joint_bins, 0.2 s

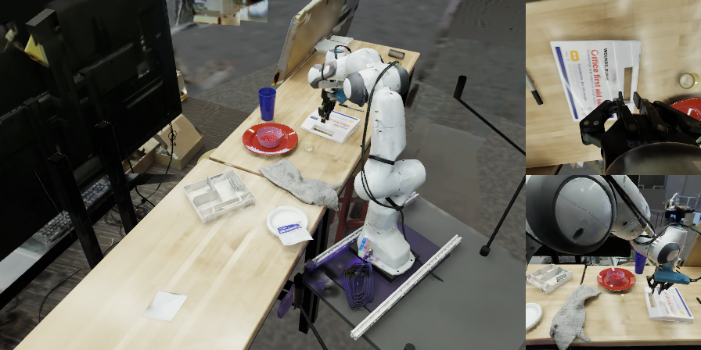R joints -19 22 -10 -104 9 126 -47, 572 -290 73, 3 5 -100, -24 97 4, 30. Camera -609 1066 1231, 59 -49 -65, -64 -77 0

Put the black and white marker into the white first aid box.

121 135 127 142 129 124 119 85
